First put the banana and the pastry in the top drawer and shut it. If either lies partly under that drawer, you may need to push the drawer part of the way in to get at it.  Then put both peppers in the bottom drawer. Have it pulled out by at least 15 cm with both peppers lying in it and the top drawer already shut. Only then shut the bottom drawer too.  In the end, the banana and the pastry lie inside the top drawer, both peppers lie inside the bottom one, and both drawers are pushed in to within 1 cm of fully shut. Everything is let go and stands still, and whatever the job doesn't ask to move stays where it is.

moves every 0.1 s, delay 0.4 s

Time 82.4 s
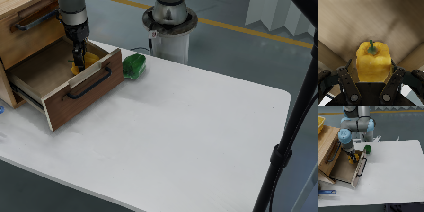C548 R440707483500600500503500400076

R538444498500500500513
R527460499500500500513
R516476499
R508487499
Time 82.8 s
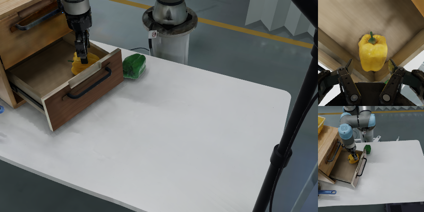C548 R445696483500600500503500400076

R504493499
R502496499
R501497500
hold
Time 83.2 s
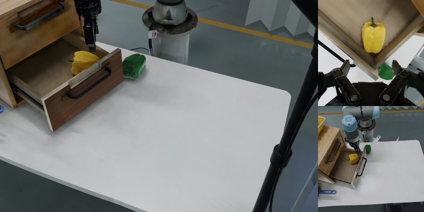C548 R452686482500600501503501400089

hold
hold
R503506501500497500500
R515518504500488500500
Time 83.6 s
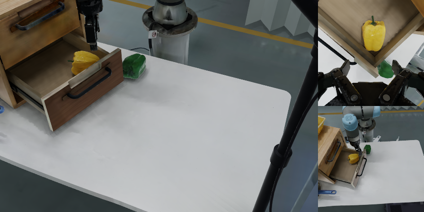C548 R453685482500600501503501400089

R530536510500476500500
R547555519500462500500
R560570529500451500500
R567578539500445500500
R566578545500444500500
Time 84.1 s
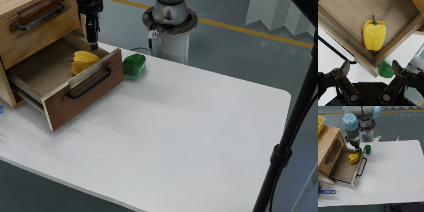C548 R454685482500600500506500400089

R558571547500448500500
R544555540500459500500
R529537529500472500500
R516522518501483500500
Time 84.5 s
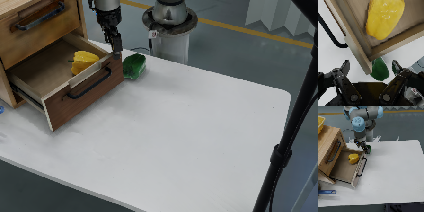C548 R467700488500600500541500409089

R508512510501491500500
R504507506501496500500
R502504503
R501503502
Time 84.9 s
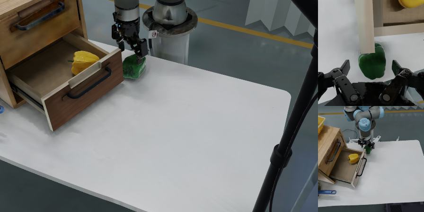C548 R479714497500600500571500430089

R500502502
hold
hold
hold
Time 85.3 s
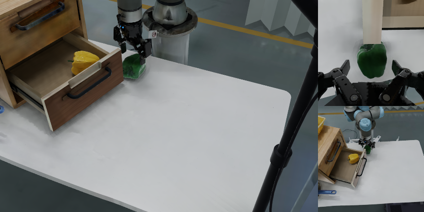C548 R481716498500600500575500434089

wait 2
R500505499
R500511499
R500511499
R500515500
R500518500
R500515500
R501515500
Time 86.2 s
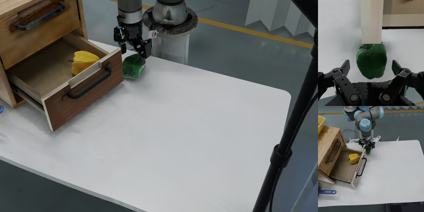C548 R481717499500600500575501434089

R501514500
R501512500
R501510500
R501508500
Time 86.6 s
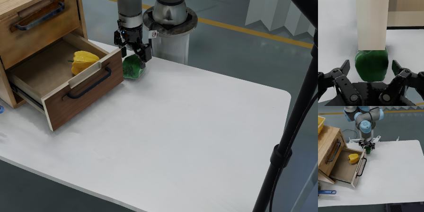C548 R480721499500600500575501434089

R500506500
R500504500
R500502500
R500501500500500500460
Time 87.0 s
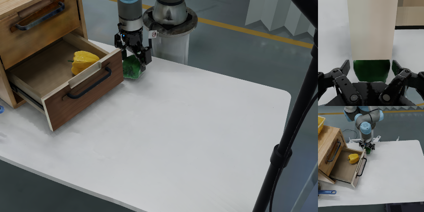C548 R481724499500600500575501434089

R500500500500500500460
R500500500500500500460
hold
R500500500500500500460
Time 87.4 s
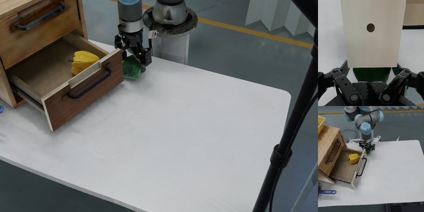C548 R481725499500600500575501434089

R501500500500500500460
R501500500500500500460
R501500500500500500460
hold
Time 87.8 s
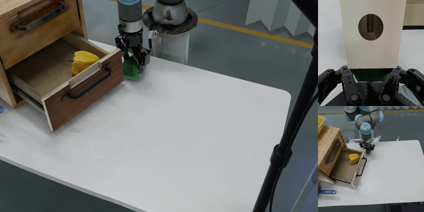C548 R480725499500600500575500434067

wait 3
R500490501
R500479501
R502467501500505500490
R503456500499510500490
R500453501499518500490
R497452503499524500490
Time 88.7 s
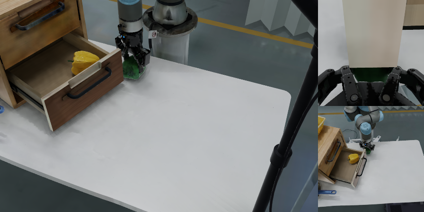C548 R481725499500600500575500434067

R490450505500528500490
R483447507500531500490
R478445508500532500490
R475443509500532500490
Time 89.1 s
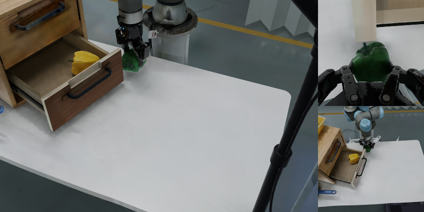C548 R481716499500600500570500428067

R473442509499533500490
R472442509499533500490
R472442509499533500490
R472442510500533500490
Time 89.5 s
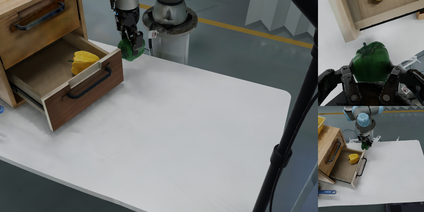C548 R478704501500600501550501413067

R472442510500533500490
R472442510500533500490
R479455508500525500490
R485468505500517500490
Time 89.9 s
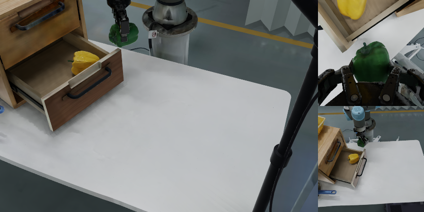C548 R471691503500600500525500403067

R492481503499509500490
R496490501499505500490
R498494501
R499496500
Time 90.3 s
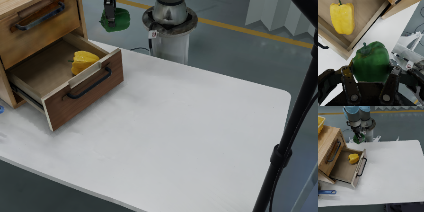C548 R465679505500600501499501400067

R500497500
hold
hold
hold
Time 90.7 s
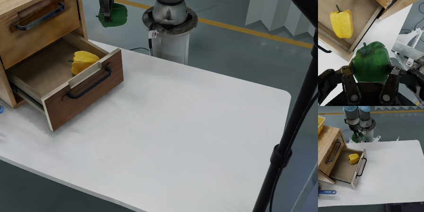C548 R463675506500600500493500400067

hold
R497502494
R487503479
R472507457
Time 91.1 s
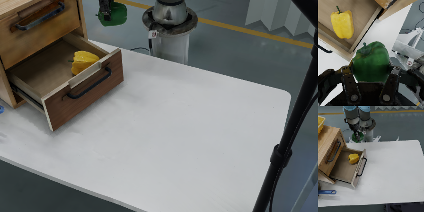C548 R463675506500600500492500400067

R454514434
R435525414
R419539403
R433535422
R427546424
R426552431
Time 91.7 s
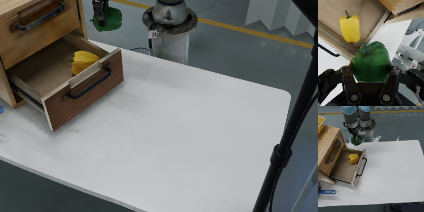C548 R458676497500600500493500400067

R427556438
R438550451
R456537467
R473524481
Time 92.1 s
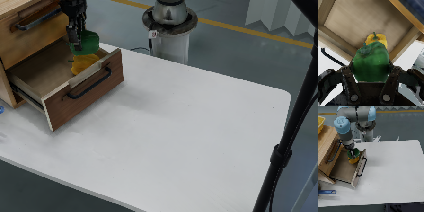C548 R440684477500600500493500400067

R485513490
R493507496
R496504498
R498502499
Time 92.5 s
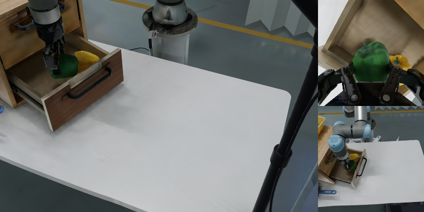C548 R425695465500600500493500400067

hold
hold
hold
hold
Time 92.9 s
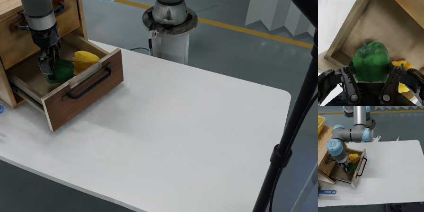C548 R422698463500600500493500400067

hold
hold
hold
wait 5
R500507500
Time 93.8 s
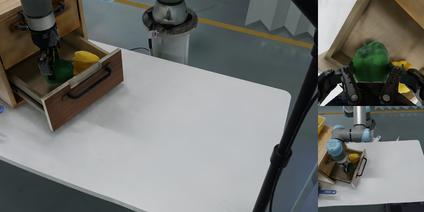C548 R422698463500600500493500400067

R500513500
R500517500
R500522500
R500524500
R500525500
R500521500
R500517500
R500513500
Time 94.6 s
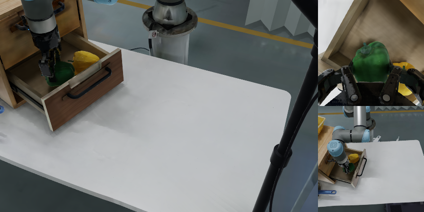C548 R422701463500600500493500400067

R500510500
R500507499501500500514
R499505499501500500513
R499504499501500500513
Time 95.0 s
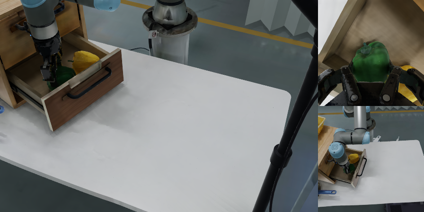C548 R423705463500600500493500400067

R499502500500500500513
R499501499500500500511
hold
R499490499
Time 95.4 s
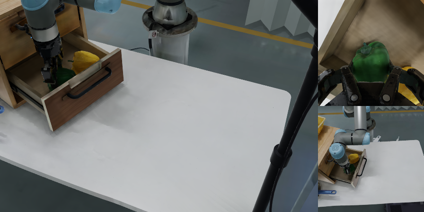C548 R423707463500600500493500400068

R500478499
R505463499501498501500
R511449497502495501500
R523443494506489503460
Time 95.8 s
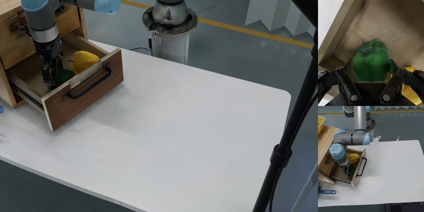C548 R423707463500600500493500400080

R533442491509482504460
R541442486512477505460
R547443483514474506490
R549444478515473507470
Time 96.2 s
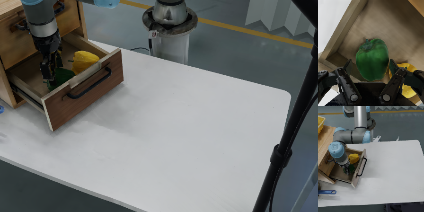C548 R423701462500600501494501400080

R551444474516472507485
R550445470516472507500
R550447467516471507500
R538460474512478505500
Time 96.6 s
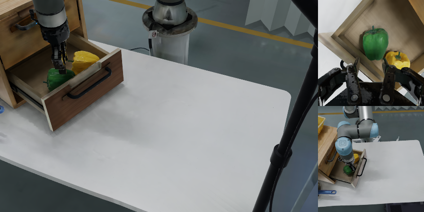C548 R432687459495599510511511401045

R526473482508485504500
R515484490505491502500
R508492495503496501500
R504496498
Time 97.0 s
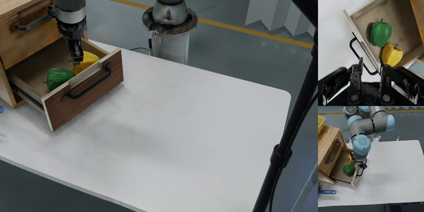C548 R444674452486597521532524409036

R502498500
hold
hold
R506527495503493502500
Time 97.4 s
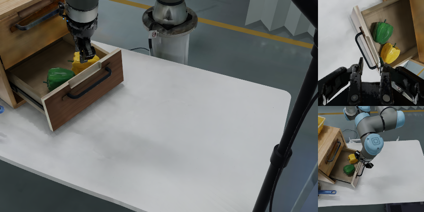C548 R449669448482595525540530414036

R520584487511479505500
R534638486519465508500
R532626489518468507500
R524596494514476506500
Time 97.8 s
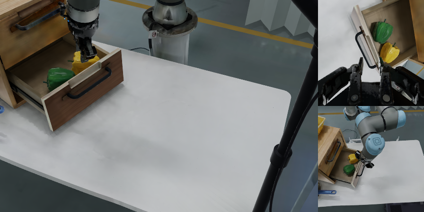C548 R449669448481595525541531414036

R521581500512479505500
R514554502508486503500
R509537503505491502500
R505522502503495501500
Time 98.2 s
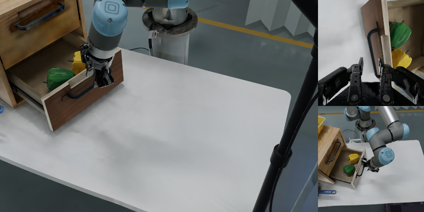C548 R455693444471591531556542429036

R502512502502497501500
R501506502
R500504501
R500502501
